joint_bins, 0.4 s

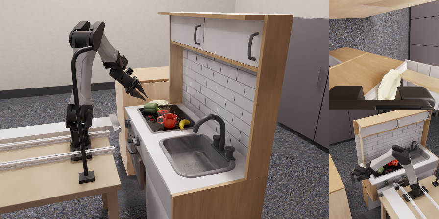R joints 59 110 70 -23 41 -32, 309 267 92, 74 -4 -67, 66 -14 74, 15. Camera 27 -908 491, 29 89 -36, 95 -31 0

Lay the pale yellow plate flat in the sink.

128 128 129 128 127 127 53
